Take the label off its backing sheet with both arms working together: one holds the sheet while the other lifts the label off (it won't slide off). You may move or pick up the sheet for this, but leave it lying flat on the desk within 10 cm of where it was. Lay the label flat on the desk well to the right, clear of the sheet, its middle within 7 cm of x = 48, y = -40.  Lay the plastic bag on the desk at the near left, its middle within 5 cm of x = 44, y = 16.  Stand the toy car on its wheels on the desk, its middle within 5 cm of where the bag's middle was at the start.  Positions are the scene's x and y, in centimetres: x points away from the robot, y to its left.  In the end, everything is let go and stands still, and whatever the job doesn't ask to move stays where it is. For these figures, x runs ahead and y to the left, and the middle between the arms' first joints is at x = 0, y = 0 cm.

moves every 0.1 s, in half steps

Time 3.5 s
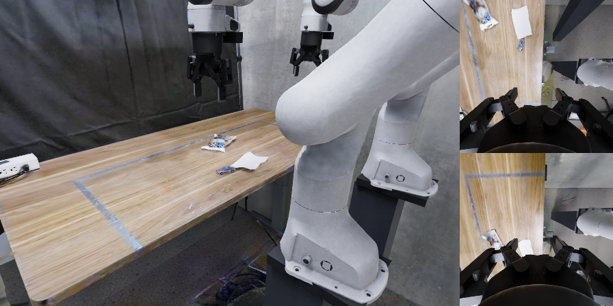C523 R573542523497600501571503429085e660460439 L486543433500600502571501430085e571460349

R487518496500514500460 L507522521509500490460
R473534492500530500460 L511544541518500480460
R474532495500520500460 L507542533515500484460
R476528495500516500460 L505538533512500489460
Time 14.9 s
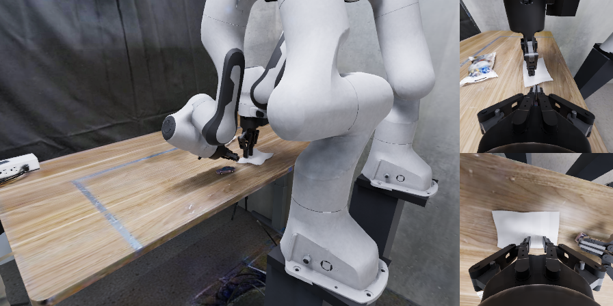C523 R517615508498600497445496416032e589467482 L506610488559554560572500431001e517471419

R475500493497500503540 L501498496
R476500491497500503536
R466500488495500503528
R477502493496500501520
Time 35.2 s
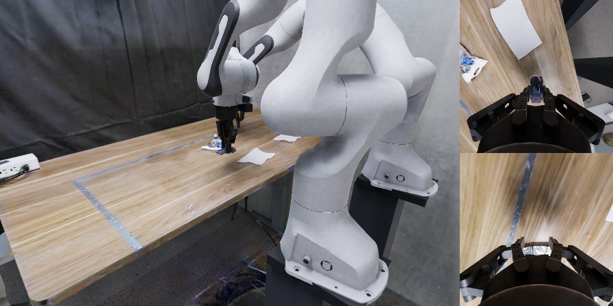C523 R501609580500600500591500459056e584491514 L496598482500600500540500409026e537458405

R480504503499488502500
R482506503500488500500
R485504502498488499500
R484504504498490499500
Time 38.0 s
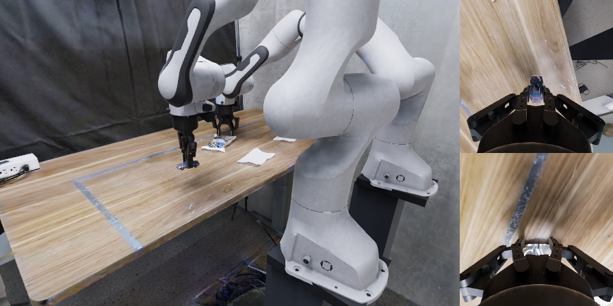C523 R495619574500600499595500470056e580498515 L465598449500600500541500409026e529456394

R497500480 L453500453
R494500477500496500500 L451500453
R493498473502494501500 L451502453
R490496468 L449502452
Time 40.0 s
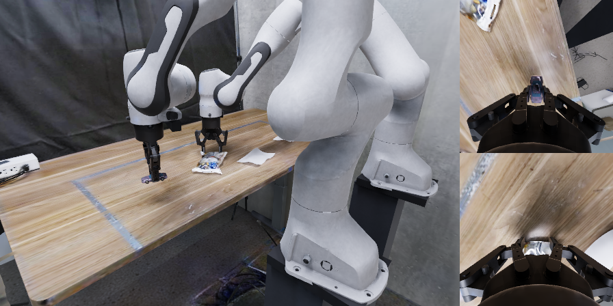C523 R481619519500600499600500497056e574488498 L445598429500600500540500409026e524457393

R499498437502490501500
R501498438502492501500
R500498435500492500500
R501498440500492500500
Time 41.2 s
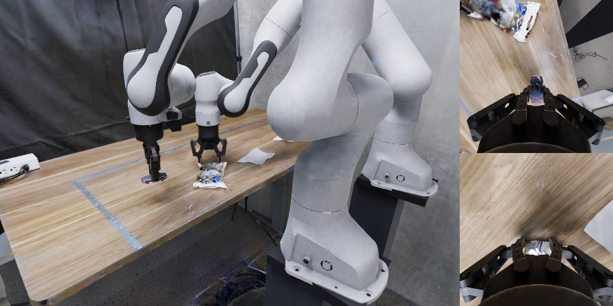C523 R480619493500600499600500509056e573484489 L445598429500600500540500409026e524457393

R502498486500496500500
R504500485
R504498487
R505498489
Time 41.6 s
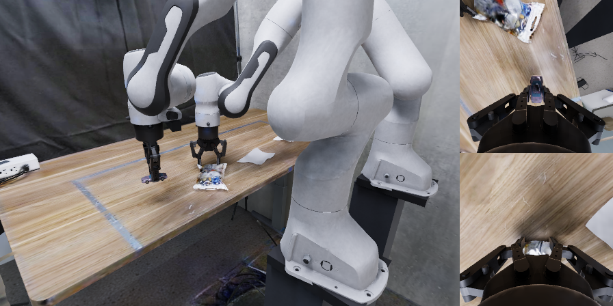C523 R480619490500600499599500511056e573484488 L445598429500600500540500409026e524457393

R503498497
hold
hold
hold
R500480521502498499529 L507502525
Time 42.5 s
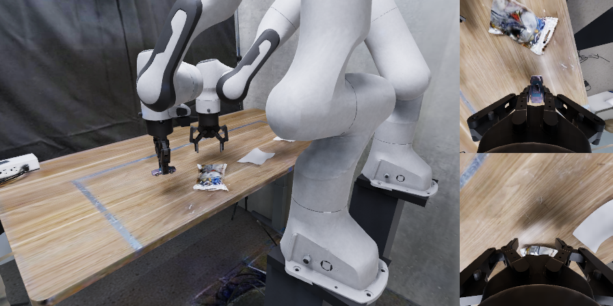C523 R480607499499600500599501512084e578478489 L450598443500600500540501408026e524458398

R521444527 L520502560
R536450527 L521502564
R546450528 L523502565
R529468515 L512500537
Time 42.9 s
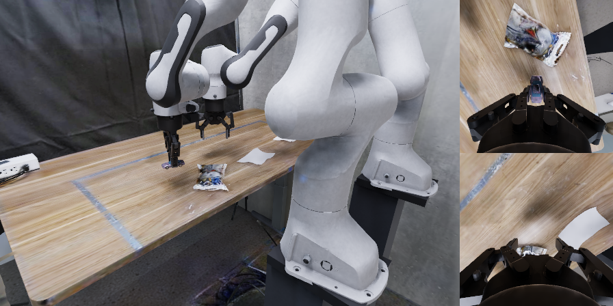C523 R487597505500600500599500512085e586471489 L454599456500600500540500408026e525460403

R532472513 L512500537
R541470516 L515500548
R559456527 L526502570
R539466516 L516504544
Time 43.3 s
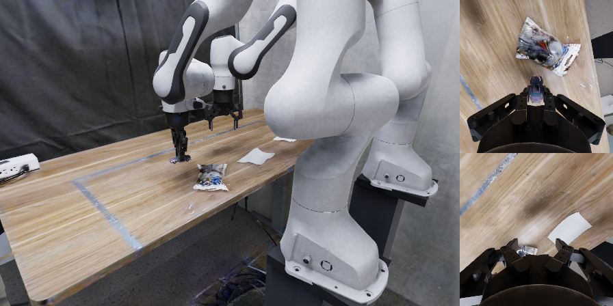C523 R495589510500600500599500512085e594466487 L458599467500600500540500408026e526461407

R535474510 L510500536
R540472514 L512498543
R556456529 L524500569
R537468515 L516504544
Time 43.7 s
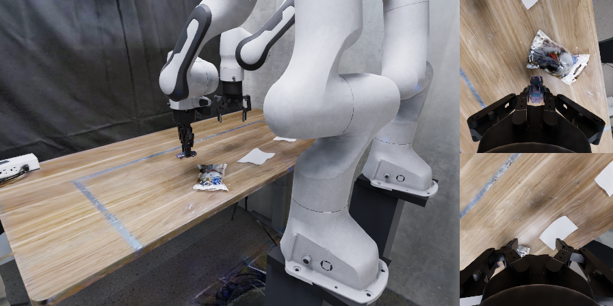C523 R503583514500600500599500512085e601461483 L462600477500600500540500408026e526463412

R533476509 L510502536
R541472516 L512498545
R558454529 L524500569
R537466515 L516502546
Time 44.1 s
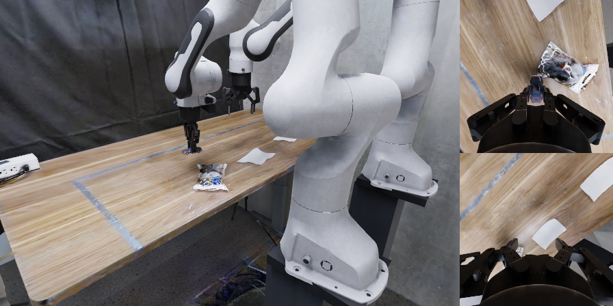C523 R511577519500600500599500512085e608457479 L465600486500600501540501408026e527466416

R531476509 L510500536
R541474518 L511496543
R558456529 L522500569
R537466515 L516504546
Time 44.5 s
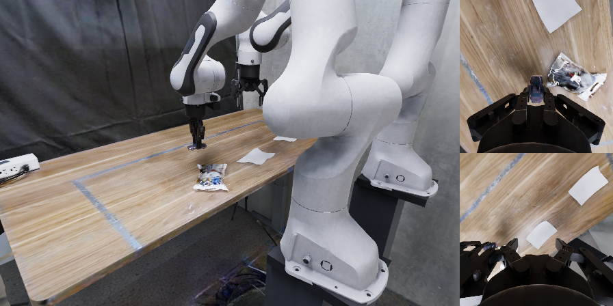C523 R520569523500600500599500512085e615454474 L469600498500600500540500408026e527469422

R531474509 L510502538
R539472517 L512496545
R558456529 L522498569
R538468513 L516502544
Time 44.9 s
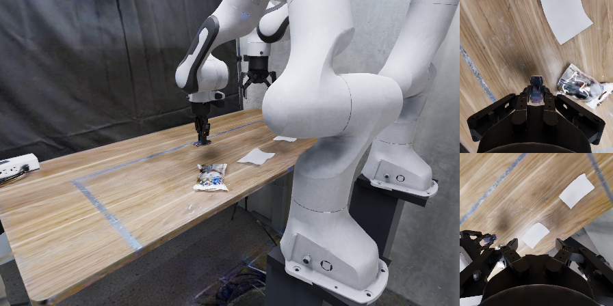C523 R528562528500600500599500512085e621453469 L473601509500600501540500408026e528473427

R533476509 L508502536
R539472517 L510498545
R556454529 L522498569
R535468514 L516502546
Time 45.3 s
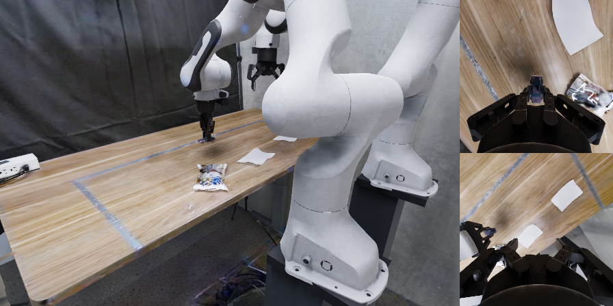C523 R537555532500600500599500512085e627452464 L477601519500600501540500408026e529477432

R531476509 L508500538
R539474516 L508496546
R557456527 L520498568
R537468515 L514502544
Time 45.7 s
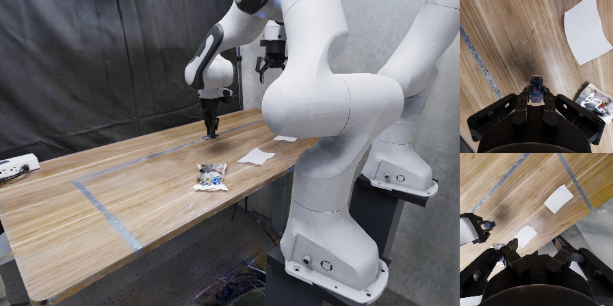C523 R545549536500600500599500512085e631452460 L480602530500600501540500408026e529483437

R526478510 L508502538
R533476514 L509498548
R549462525 L521500571
R548458522 L522512569
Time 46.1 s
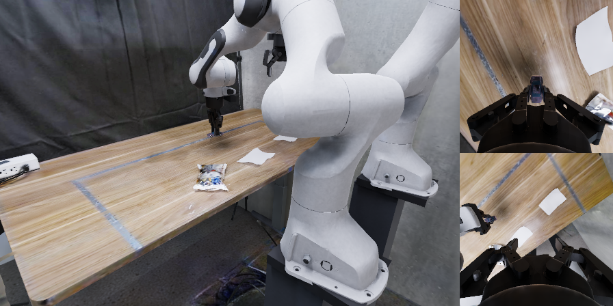C523 R553543540500600500599500512085e635452457 L484603541500600501540500408026e529490442

R539468517 L514518560
R528478512 L508514546
R526478512 L507526533
R526478510 L503540524
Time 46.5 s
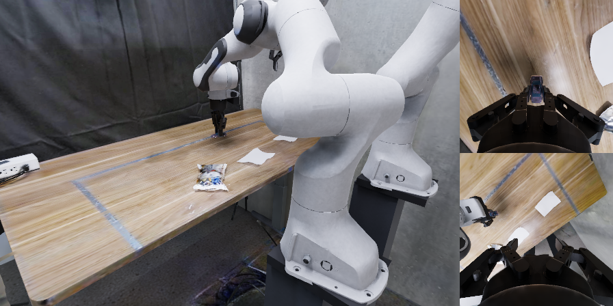C523 R559538543500600500599500512085e637452455 L487608550500600500540500408026e529499447

R522482509 L498546514
R515488506 L496540507
R504496501 L494520500
L494512500
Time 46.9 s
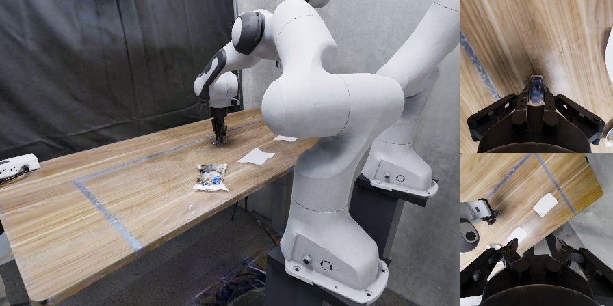C523 R561536544500600500599500512085e638452454 L487616551500600500540500408026e528505449

L496508501
L496506501
L496502501500500500540
L496502501500500500540
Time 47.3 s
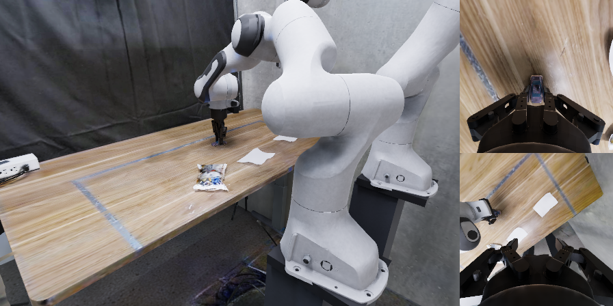C523 R561536544500600500599500512085e638452454 L487617552500600500540500408031e528506450

L496502499498500499540
L498498499500500500540
L498486499500500500540
L496480499500500500532
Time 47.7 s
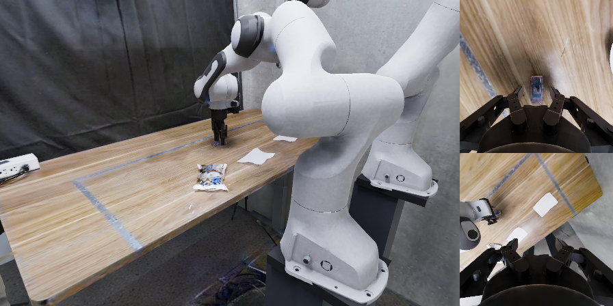C523 R561536544500600500599500512085e638452454 L488618552501600500540500408062e528507450

L497460497500500500523
L497444497498498501513
L497428495
L495432494
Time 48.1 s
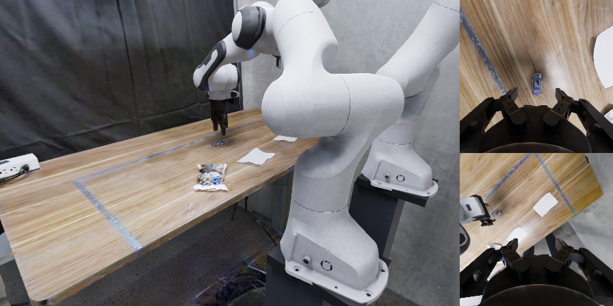C523 R561536544500600500599500512085e638452454 L488606552501600500541500409084e528501448

L495444494
L496466493
L497470495
L497472495
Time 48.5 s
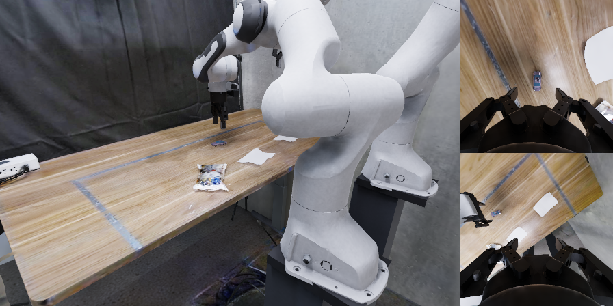C523 R561536544500600500599500512085e638452454 L488598552501600500541499409084e529497446

L495470494
L495476494
L495482494
L495482496
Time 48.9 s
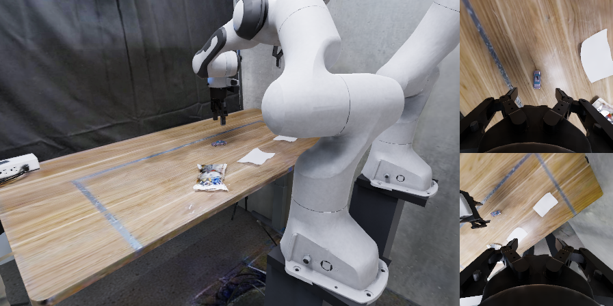C523 R561536544500600500599500512085e638452454 L488594552501600500541499409084e529496445

L495480496
L495480496
L495484494
L495490494
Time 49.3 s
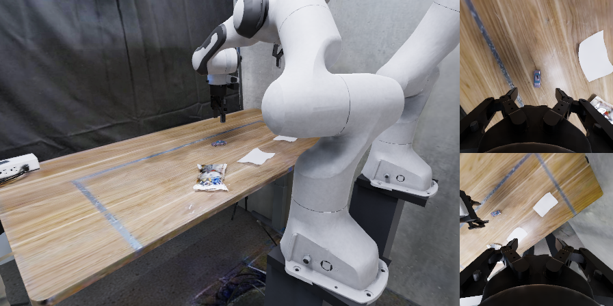C523 R561536544500600500599500512085e638452454 L488592552501600500541499409084e529495445

L495494494
L495498496
L495496496
L499496498
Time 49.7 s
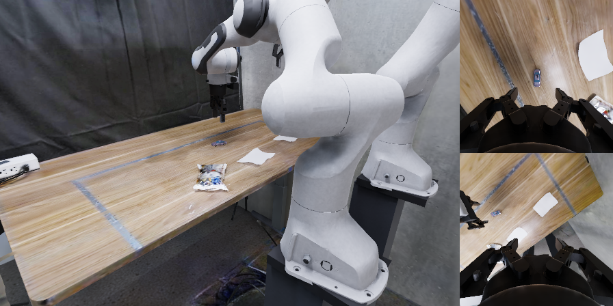C523 R561536544500600499599500512085e638452454 L487591552500600499541499409084e529494445

hold
hold
hold
hold
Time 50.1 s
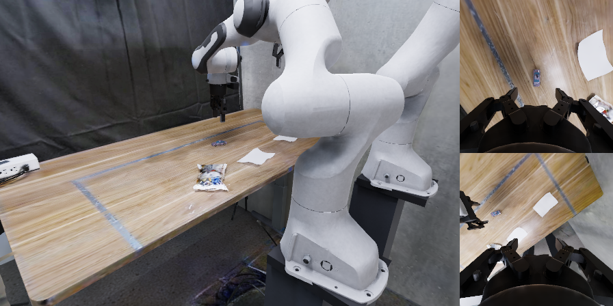C523 R561536544500600500599500512085e638452454 L487591551500600499541499409084e529494444

hold
hold
hold
hold
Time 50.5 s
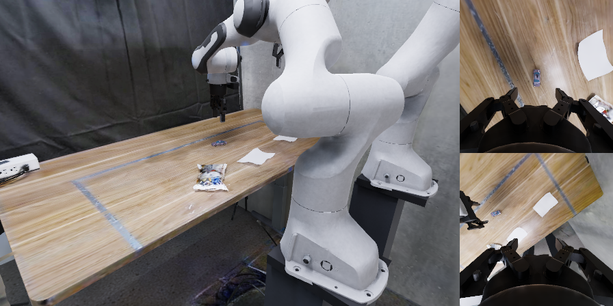C523 R561536544500600499599500512085e638452454 L487591551500600499541499409084e529494444

hold
hold
hold
hold
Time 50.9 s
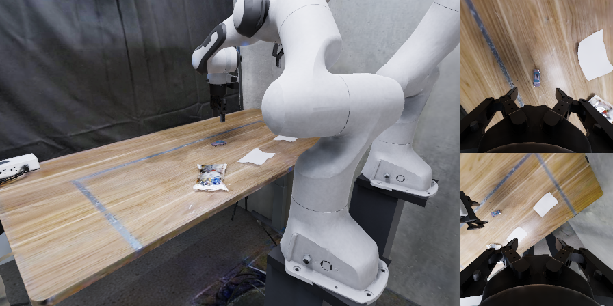C523 R561536544500600499599500512085e638452454 L487591551500600499541499409084e529494444

hold
hold
hold
hold
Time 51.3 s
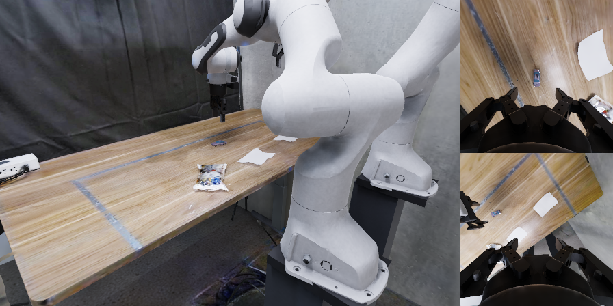C523 R561536544500600499599500512085e638452454 L487591552500600499541499409084e529494444

done
